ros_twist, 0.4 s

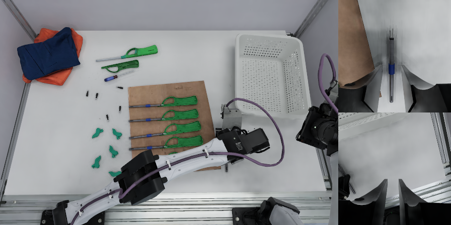R 226 -400 184, 45 -20 -87, -40 -92 1, 20. L 227 -208 19, 47 -13 -87, -5 -99 12, 26. Camera 10 10 870, 39 -2 -92, -1 -100 1

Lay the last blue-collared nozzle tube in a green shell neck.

right_twist: {linear: {x: 0.000, y: 0.000, z: 0.000}, angular: {x: 0.00, y: 0.00, z: 0.00}}
right_gripper: {position: 0.018}
left_twist: {linear: {x: 0.000, y: -0.001, z: 0.000}, angular: {x: 0.00, y: 0.00, z: 0.00}}
left_gripper: {position: 0.026}
